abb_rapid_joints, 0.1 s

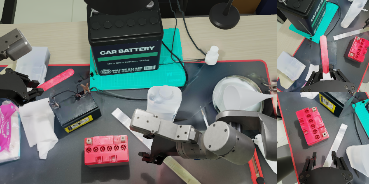R joints 80 52 -111 -128 76 35 -11, 275 1 97, 17 57 -80, 96 -29 0, 41. L joints 54 95 -53 -115 -62 46 -41, 387 249 217, 29 -49 -82, -83 -55 4, 16. Camera 121 22 823, 38 -1 -92, -2 -100 0
T_ROB_R: MoveAbsJ [79.9,51.6,-111.2,-128.5,75.5,34.6,-11.3], vmax, fine, tool0;
T_ROB_R: g_MoveTo 41.2;
T_ROB_L: MoveAbsJ [53.7,95.2,-52.6,-115.2,-61.9,45.5,-41.2], vmax, fine, tool0;
T_ROB_L: g_MoveTo 16.4;

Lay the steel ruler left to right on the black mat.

T_ROB_R: MoveAbsJ [78.8,51.1,-110.6,-128.9,78.9,35.9,-16.2], vmax, fine, tool0;
T_ROB_R: g_MoveTo 41.4;
T_ROB_L: MoveAbsJ [54.4,96.1,-52.4,-112.5,-63.7,45.4,-39.1], vmax, fine, tool0;
T_ROB_L: g_MoveTo 1.8;
